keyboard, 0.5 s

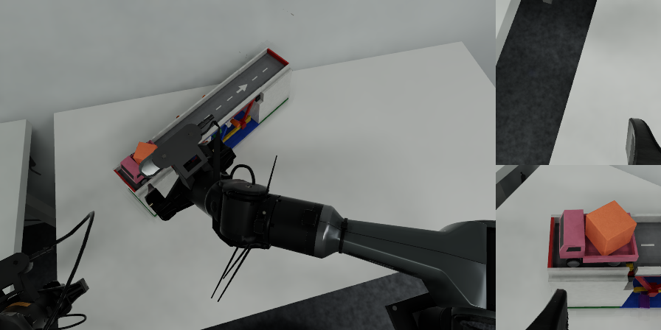R -117 511 233, -55 63 55, 70 0 71, 96. L -331 612 42, -21 91 36, 86 0 51, 22. Camera 740, 0 90 43, 100 0 0

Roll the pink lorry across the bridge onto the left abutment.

R> d22 r8 s12
